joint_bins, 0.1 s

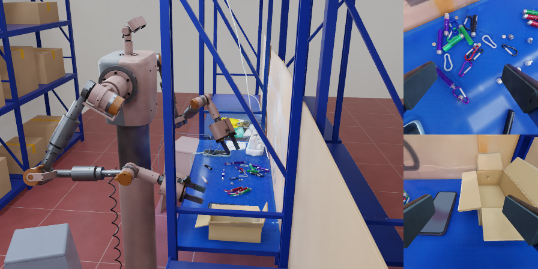R joints 60 -74 -80 -121 20 23 1, 371 -407 115, 94 1 -34, 1 -100 -3, 78. L joints -104 -88 144 -117 0 91 -25, 478 111 101, 48 -32 -82, -53 -85 2, 78. Camera 518 -1777 867, -10 93 -34, 99 10 0

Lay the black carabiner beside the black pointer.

128 128 128 128 128 128 128 255 121 131 124 125 128 138 116 255
